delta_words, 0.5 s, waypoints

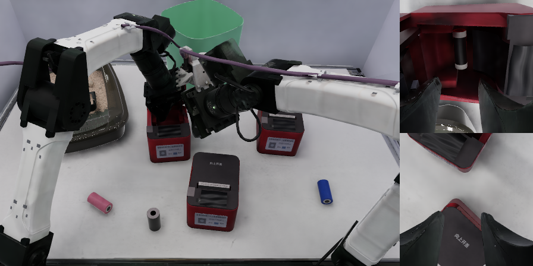R 21 527 529, -43 73 54, 79 1 61, 42. L -80 598 656, 38 92 4, 9 1 -100, 38. Camera 699, 2 72 69, 100 -2 0

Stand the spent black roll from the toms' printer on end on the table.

R up 1 near 1 tipaway 0 open 1 L left 7 down 57 away 1 tipnear 2 ccw 1 tipleft 6 open 1
